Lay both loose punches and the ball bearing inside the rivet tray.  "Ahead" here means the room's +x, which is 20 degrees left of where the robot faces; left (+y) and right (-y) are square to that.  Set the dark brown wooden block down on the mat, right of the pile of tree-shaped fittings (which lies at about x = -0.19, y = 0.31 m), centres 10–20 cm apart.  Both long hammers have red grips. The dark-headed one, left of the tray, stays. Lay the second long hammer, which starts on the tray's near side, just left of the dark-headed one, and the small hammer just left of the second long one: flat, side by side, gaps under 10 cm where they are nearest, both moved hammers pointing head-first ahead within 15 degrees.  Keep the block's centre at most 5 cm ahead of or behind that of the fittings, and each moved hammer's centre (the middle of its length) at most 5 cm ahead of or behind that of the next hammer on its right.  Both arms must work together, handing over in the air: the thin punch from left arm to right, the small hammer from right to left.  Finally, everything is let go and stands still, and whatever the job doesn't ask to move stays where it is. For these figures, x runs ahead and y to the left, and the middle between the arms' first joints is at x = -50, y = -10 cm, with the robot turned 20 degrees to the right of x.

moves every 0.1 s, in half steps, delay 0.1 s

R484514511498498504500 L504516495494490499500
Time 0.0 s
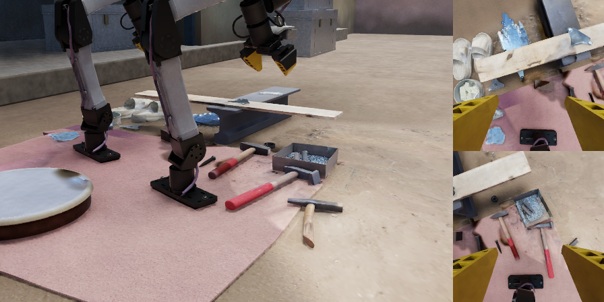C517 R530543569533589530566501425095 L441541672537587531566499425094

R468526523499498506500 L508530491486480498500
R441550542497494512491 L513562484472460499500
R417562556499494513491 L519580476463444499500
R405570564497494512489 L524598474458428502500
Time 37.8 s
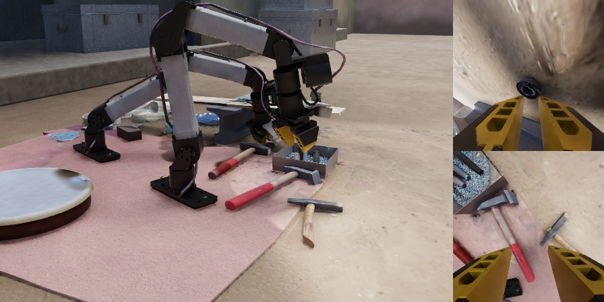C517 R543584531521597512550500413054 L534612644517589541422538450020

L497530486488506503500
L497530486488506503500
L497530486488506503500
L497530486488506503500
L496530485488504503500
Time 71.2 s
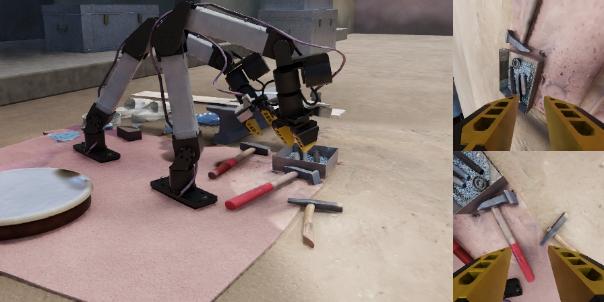C517 R543584530521597512550500413054 L527589594550581469419556516035

L386456614473428508492
L385460616473426508495
R497510518499492502500 L379470615472422510493
R491520535499484502500 L375478614472420510495
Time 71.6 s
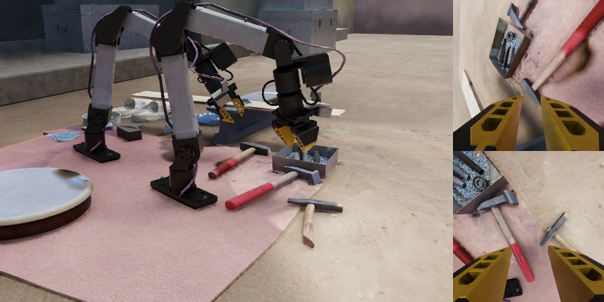C517 R543584531521597512550500413054 L506584612555580477417552480026

R484542572498468504500 L369486611471414512493
R475562598498454506500 L363492611471412512495
R479572600496452505500 L359498609468408513494
R488578588495454502500 L356506608468404513500
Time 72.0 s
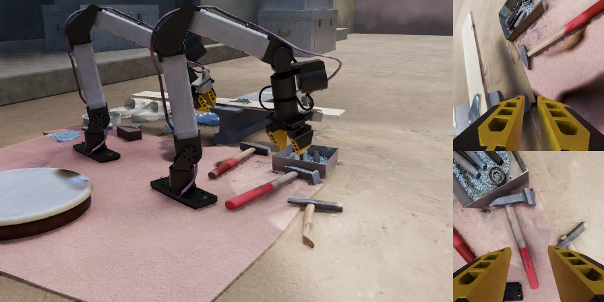C517 R539590542515598515564502423054 L485580630560579492433545440017

R500570555494470499500 L356512601467402510494
R507560529494480498500 L357516595467402510500
R511536509495490496500 L362518589468402508500
R512520503497494497500 L366518584467402505500
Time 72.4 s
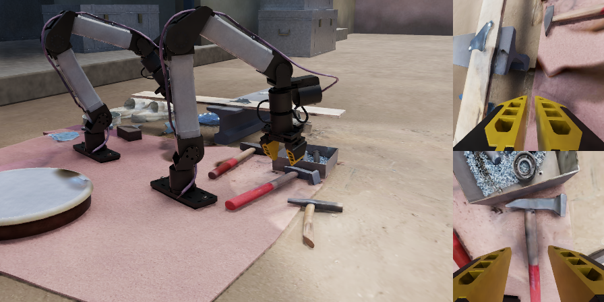C517 R538600552511598516576502435054 L461579650558580514478532408010

R506512502 L370520579469402502500
R502510501 L374520574470402500500
R497510501 L381520575473402497500
R497510501 L385520579474402495500
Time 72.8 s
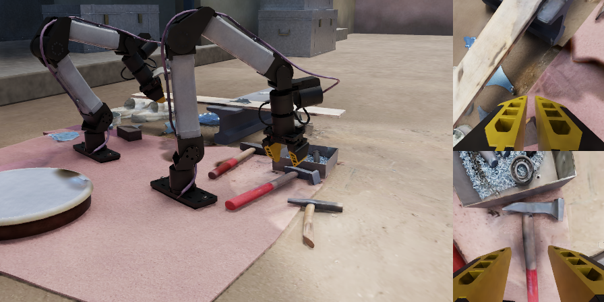C517 R539601552513598516576501435054 L444580663549582530523521405010

R497508501 L390524588475404492490
R496506498 L396526595476406490490
R496504498 L413524602479414489500
R496502498 L425516609486422487500
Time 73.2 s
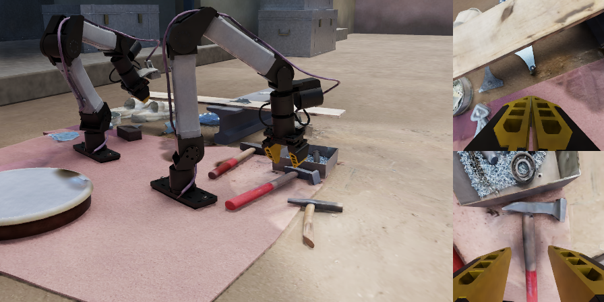C517 R539602552512598515577501436054 L426585677534585540567508427000

L446498601495440487500
L459488589503452488500
L477482558505472493500
L487484536506484496500
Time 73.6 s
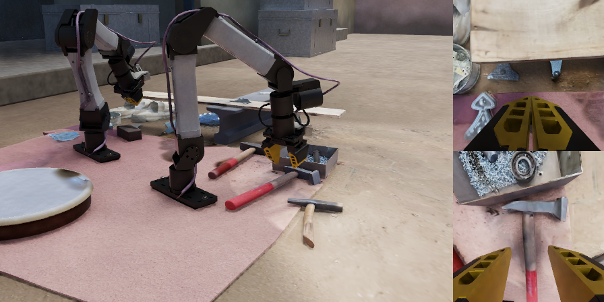C517 R539602552511598515577501436054 L418588689525587543587499450000

L492486523504490500500
L492488518504492500500
L491488516504494502500
L492490514
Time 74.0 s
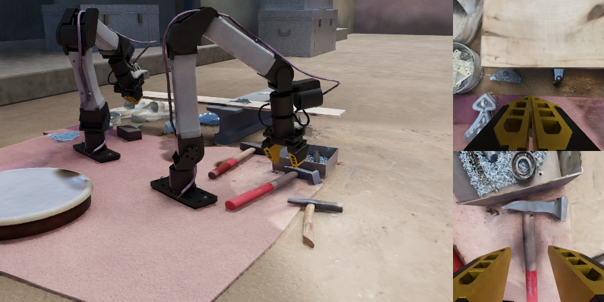C517 R539602552511598515577501436054 L417587691525586545588499453000

L493490512
L494496508
L496498505
hold
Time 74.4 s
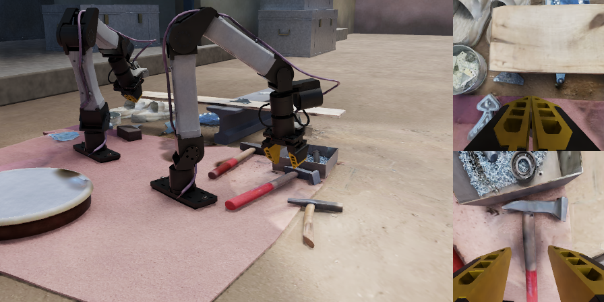C517 R539602552511598515577501436054 L417586693523585546589500455000

hold
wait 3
L509498515
L518496529
L523496538
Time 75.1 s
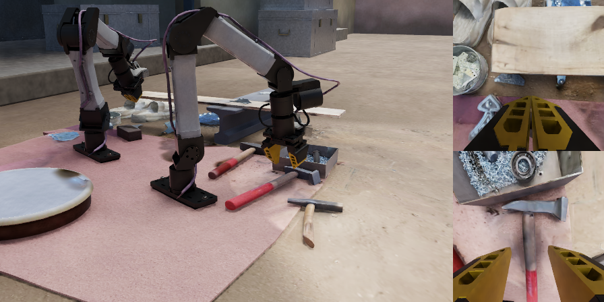C517 R539602552511598515577501436054 L416586694523586546590500455000

L524498534
L524498526
L521498522
L519498521
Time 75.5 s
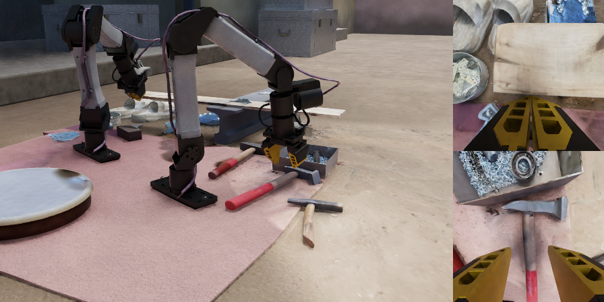C517 R539602552511598515577501436054 L419586700523586546590500456000

L519498521
L522500520
L522498520
L518498514
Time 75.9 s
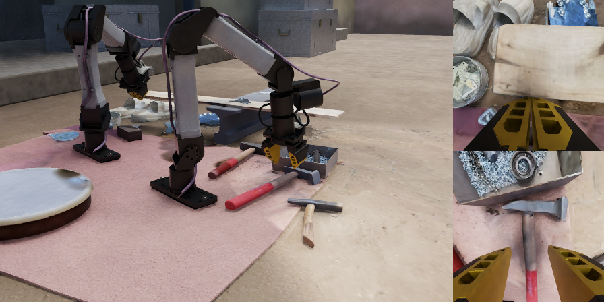C517 R539602552511598515577501436054 L420586703522586546590500456000

L516498509
L514498504
L512498503
L512498503
L514498504
L512498503
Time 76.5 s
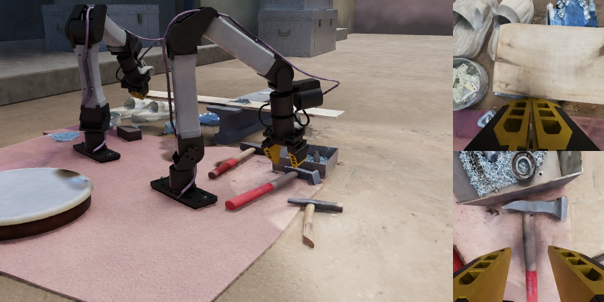C517 R539602552511598515577501436054 L421586704522586546590500456000

L507498503
hold
hold
hold
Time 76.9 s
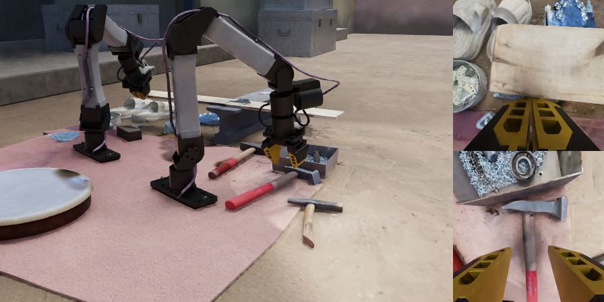C517 R539602552511598515577501436054 L422586705523586546590500456000

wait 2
R504514502 L492500479
R505530504 L483498458
R507548505 L482492416496510500514
R508560506 L481488377489518504514
R512556507 L493486353483530508533
R515548506 L503494342476540511522
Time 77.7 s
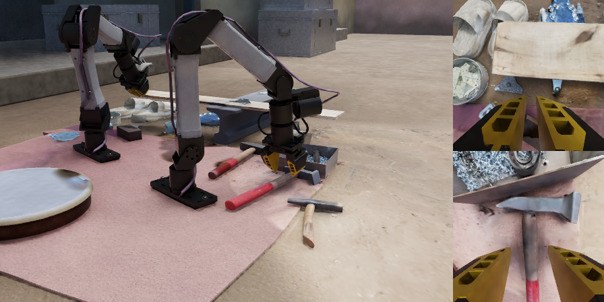C517 R538608552510598515577502437054 L421581696525584548588501452019

R517528507 L505510361473538512519
R513516506 L503522382471534512509
R509508504 L495530415476522511505
R504508502 L493528440482514507500
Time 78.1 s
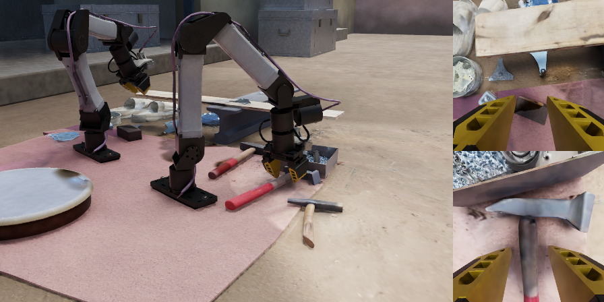C517 R539612552512598515577500437054 L423577681529587540579502439044

R501508503 L492524457485508504500
R499508502 L493522466488506503500
R500506500 L492520468489504504500
L493520471490504502500
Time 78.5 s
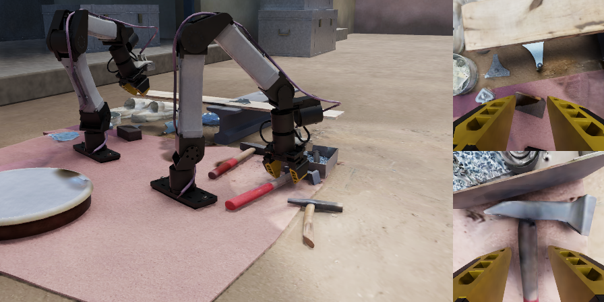C517 R540613553512598515577501437054 L423578678529589536577501436044

L493518475490504502500
L496510483493502501500
L499504493
hold
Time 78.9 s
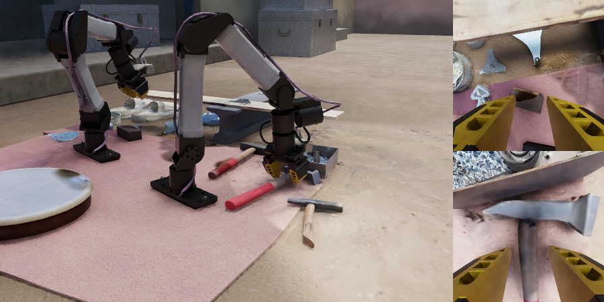C517 R540613553511598515577501437054 L422580674528590532576499435044

hold
hold
hold
R500498500500500500460
R500498500500500500460
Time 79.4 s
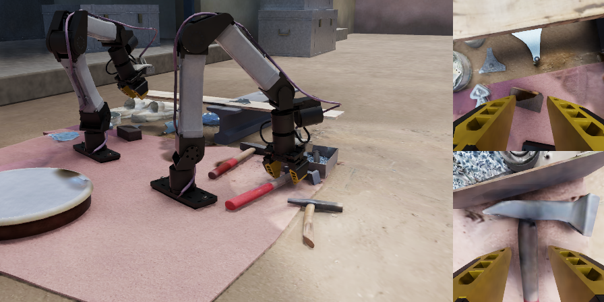C517 R540613553511598515577501437045 L422580674528591532576499435044

R500500500500500500466
R503500499499500497477
R500476496499500497477
R498454490498500499477
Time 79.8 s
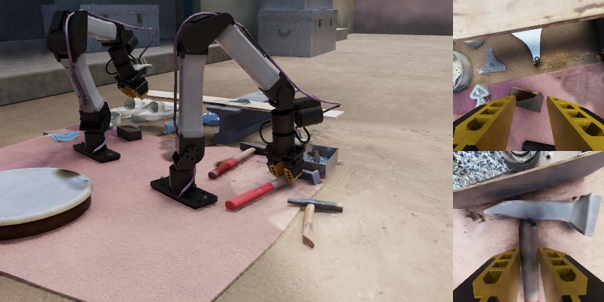C517 R539613553511598515577501437024 L422580674528591532576499435044

R496418485
R493384482
R504358500504496491490
R515350520506490487490
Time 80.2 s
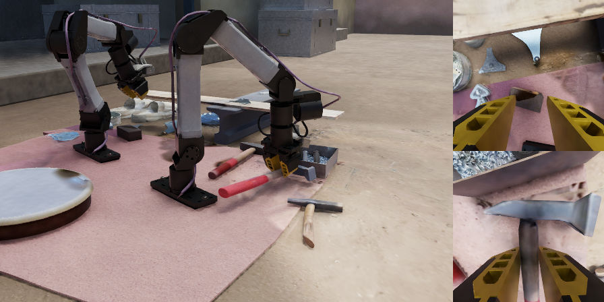C517 R536606550505599513576504435024 L422580674528591532576499435044

R524386576505484489490
R521428624502480494490
R516458661503482499490
R519472667503492499490
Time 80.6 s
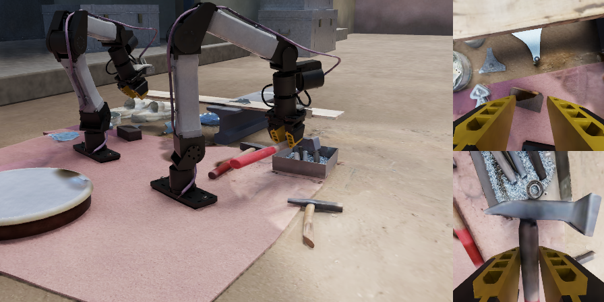C517 R540591562508599513582501443024 L422580674528591532576499435044

R503456656
R486434649504508491490
R448410630507508490490
R419400611506506492490
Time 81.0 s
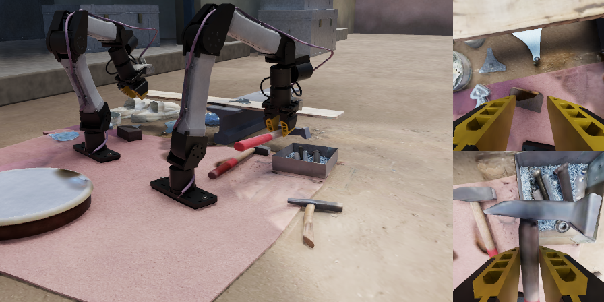C517 R537589588505599511586502449024 L422580674528591532576499435044

R393412591506504492490
R380424581505504493490
R376450580506504492490
R379464583511506490490
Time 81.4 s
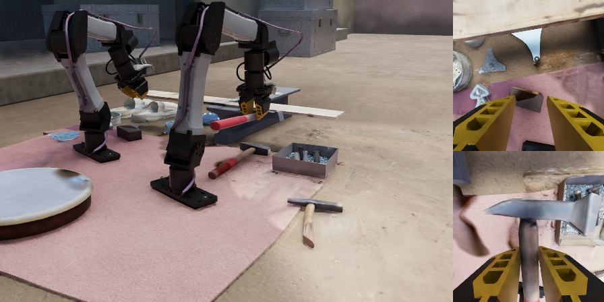C517 R518582604503600509588501453024 L422580674528591532576499435044

R389494587516508489490
R396518590518508488490
R409546589518510488490
R415568585516512489490
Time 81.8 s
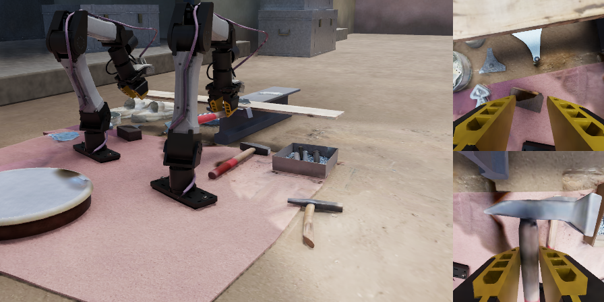C517 R495584616504599510590500456024 L422580674528591532576499435044

R446570570515514491490
R473564558517514490490
R500552546519512491490
R515544537520510489490
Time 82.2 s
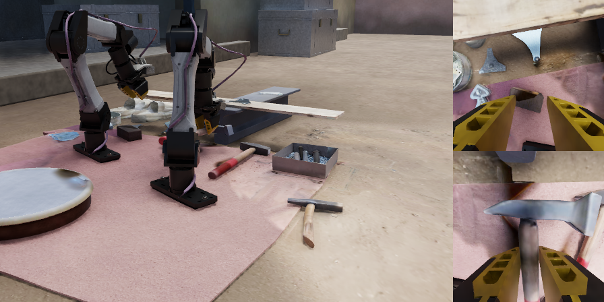C517 R483600622505600508589499454024 L422580674528591532576499435044

R518536534520506489490
R518530534517504490490
R516510533517502490490
R516494533517502490490
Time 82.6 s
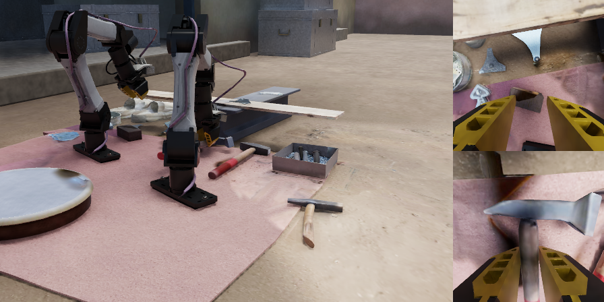C517 R483609622506599509587499452024 L422580674528591532576499435044

R516482529515502491490
R517478527515502491490
R516478524512502492490
R516478524512502492490
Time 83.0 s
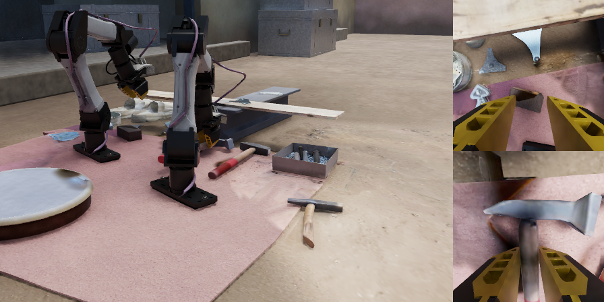C517 R483611624506599510587500451024 L422580674528591532576499435044

R513480521512500492490
R509480519509500493490
R506482516508500497490
R504482511505500498490
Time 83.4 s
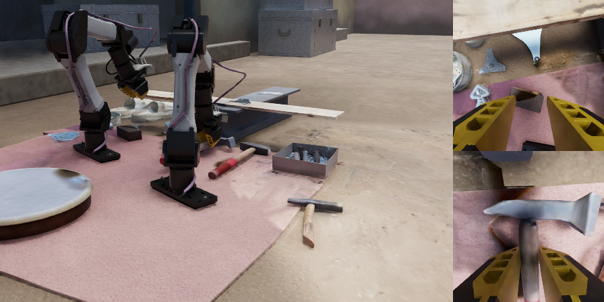C517 R485610625509599513587498451024 L422580674528591532576499435044

R501484509
R501484509
R499486506
R501490503
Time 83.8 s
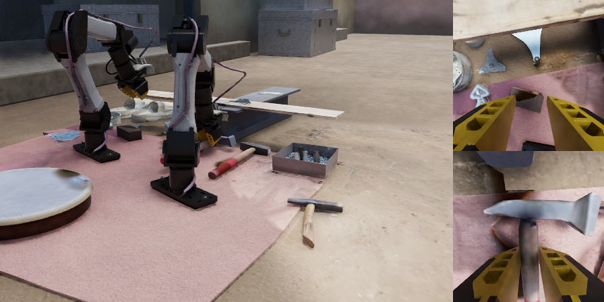C517 R485609626510599514587498451024 L422580674528591532576499435044

R500492500
R498496499
hold
hold
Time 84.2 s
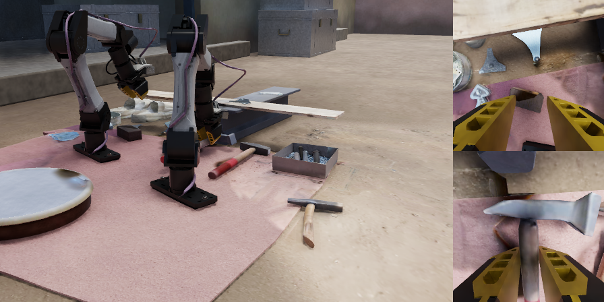C517 R485608627510598515587499451024 L422580674528591532576499435044

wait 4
R500508500
R500516500
R500522500
R500530500
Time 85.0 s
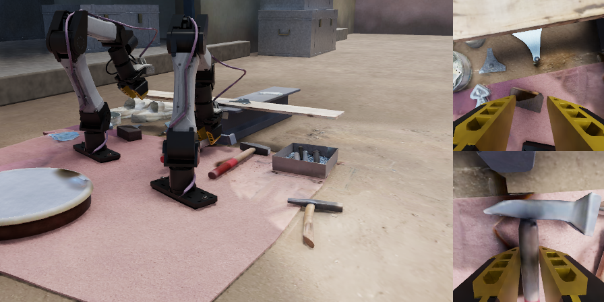C517 R485608626510598515587499451024 L422580674528591532576499435044

R499536497
R499544493
R498542488496500500521
R499540487493500501521
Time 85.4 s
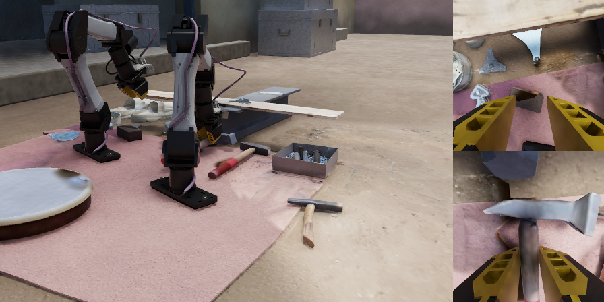C517 R485609628510598518587500451026 L422580674528591532576499435044

R498512484493500501518
R491490475489500504500
R508468436484492502500
R525454402481484498500
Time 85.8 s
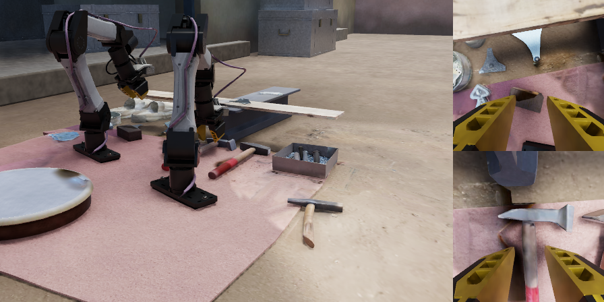C517 R486605629512597522587500451044 L422580674528591532576499435044

R546482352472474494500
R563522318464468493500
R566554300454466495500
R563562303451466497500
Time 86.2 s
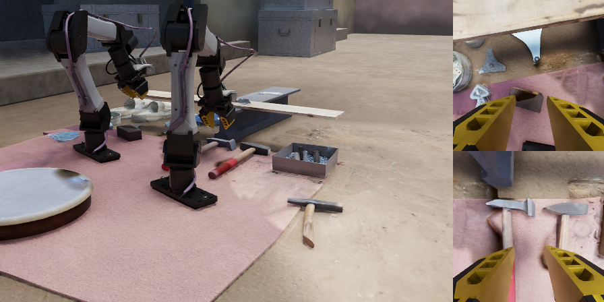C517 R496593613517596523590495457044 L422580674528591532576499435044

R559554312454468500500
R555546317457470503500
R552544318458478510500
R550544319459484515500
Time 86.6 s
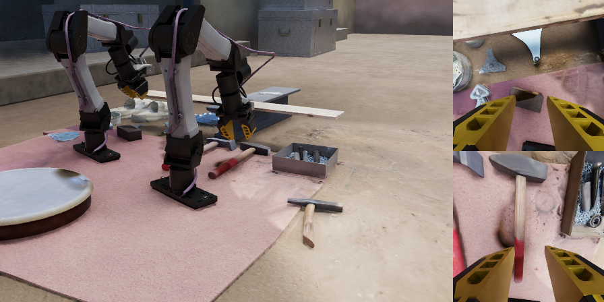C517 R512594586522597511592483463044 L422580674528591532576499435044

R543546320460490522500
R537548322463492525500
R533546327467494531500
R530546334472494536500
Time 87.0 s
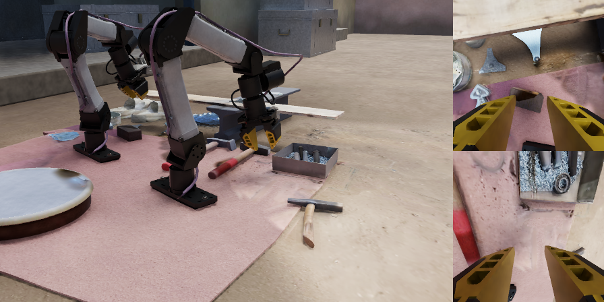C517 R527594559524597498588477459044 L422580674528591532576499435044

R530544343476492540500
R537540353482488542500
R543536360488482543500
R542536361494478543500
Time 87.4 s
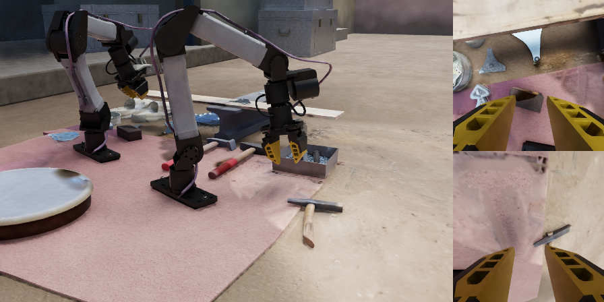C517 R541594527515597483587479455044 L422580674528591532576499435044

R532548375498470545500
R524562388502462546500
R501580433507458544500
R482590471509460541500
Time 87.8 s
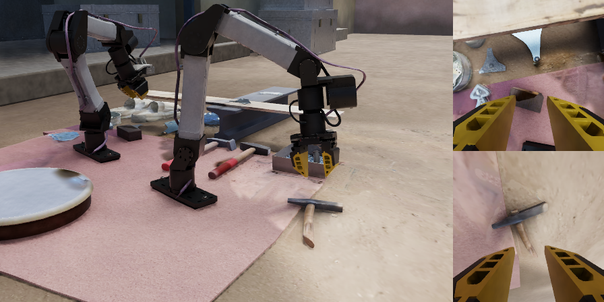C517 R552594506508597479590484461044 L422580674528591532576499435044

R470580504511468535500
R469566517512478529500
R466558518512488527500
R463556519513492525500
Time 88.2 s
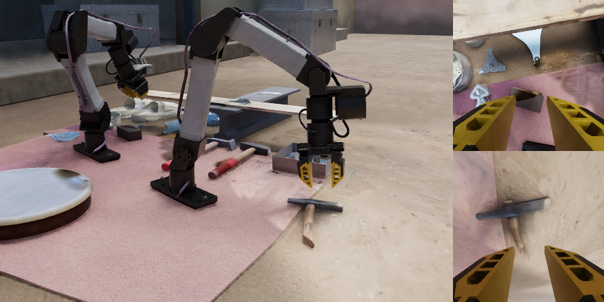C517 R553598502505597478596489473044 L422580674528591532576499435044

R463556519513496525500
R463556519513496525500
R464552517512498523500
R467538516510498517500
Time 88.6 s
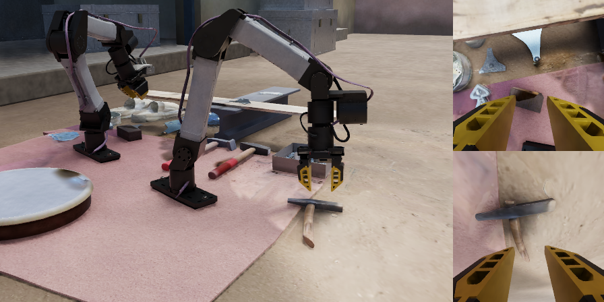C517 R552601502501598479597494475044 L422580674528591532576499435044

R477520514508500512500
R490506509505500504500
R496502505
hold
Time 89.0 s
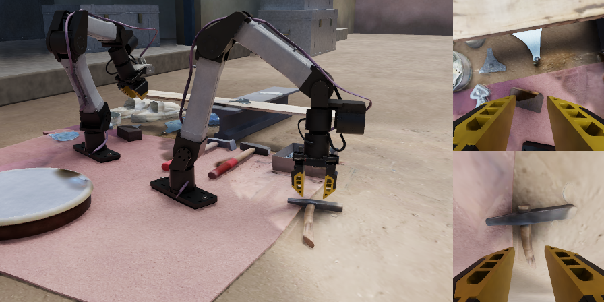C517 R548605504495598483597500475044 L422580674528591532576499435044

hold
hold
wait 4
R494512493500498500500
R488526488500494500500
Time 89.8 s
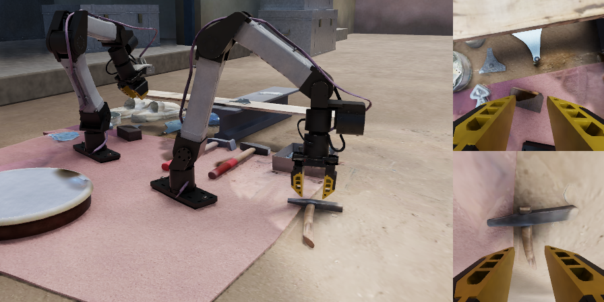C517 R548605504495598483597501475044 L422580674528591532576499435044

R490540489500492500500
R501546487500494496500
R516542489499494493500
R517540490499496493500
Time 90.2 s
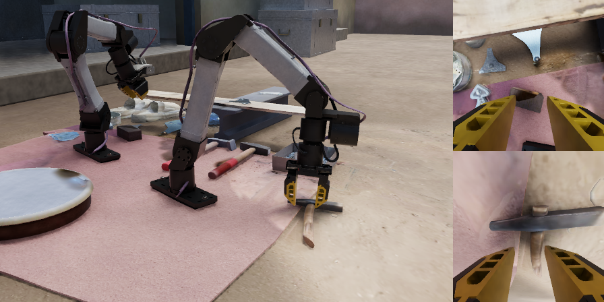C517 R544611504492598484597504477044 L422580674528591532576499435044

R518526493499498493500
R516514494499498493500
R516510494499498493500
R516510494498498495500
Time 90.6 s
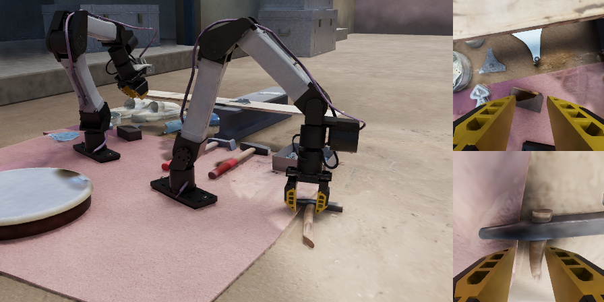C517 R544614503492598484597504478044 L422580674528591532576499435044

R516510494498498495500
R516510494499498493500
R516510494499498493500
R516510494499498493500
R516510494498498495460
R516510494498498495460
R513510495498498495478
R508508497499498497480
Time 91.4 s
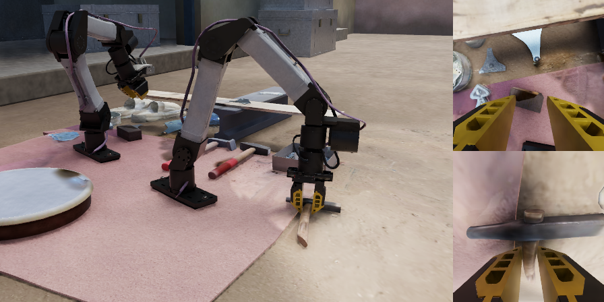C517 R545614503494598484598502478021 L422580674528591532576499435044

R510486498499498497480 L518502479505508498500
R509464499499498497480 L534504460510516498500
R501436522499510493490 L562504427518532495500
R494408545498520490490 L579498408524542491500
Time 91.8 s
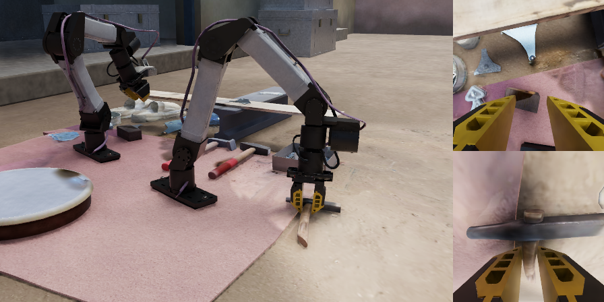C517 R545614503493598484597503478021 L425581670531590531571500430044

R480408581499538482490 L593496394527552483500
R470418609498552475490 L599498390527556479500
R455440624502564475490 L606498391523556473500
R442460630505570478490 L609496392521554467500
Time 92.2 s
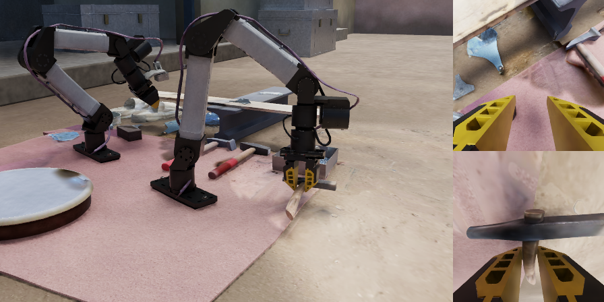C517 R542604516498599483594496466021 L441582649548583527543505410044

R444464626507572479490 L613490394515546461500
R451462625508570477490 L617488396510542456500
R453460624510570476490 L621482395503534451500
R453460624512568477490 L628476396499528447500
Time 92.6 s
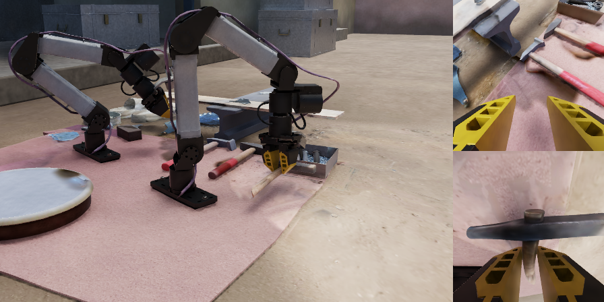C517 R532601537501599485582491444021 L457585628566574511510506401044

R451462623513568480490 L622472404495518450500
R451462623515568480490 L615464415491512450500
R453460624516570483490 L599454436490504452500
R459454626519572482490 L583452449489500456500
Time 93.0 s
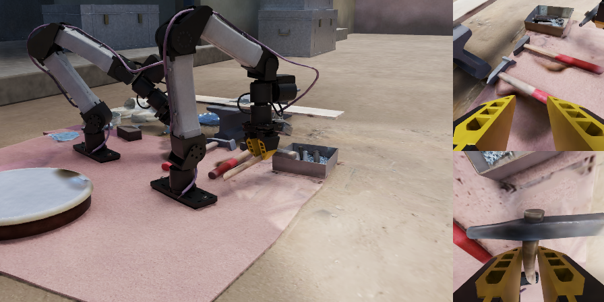C517 R521599558503599488566489426021 L472589611576565498494504400044

R467450632521576483490 L558452473492496464500
R468454634520578485490 L538460488494496473500
R465458633518582488490 L522468501497494481500
R461460631517584490490 L514476502498496488500
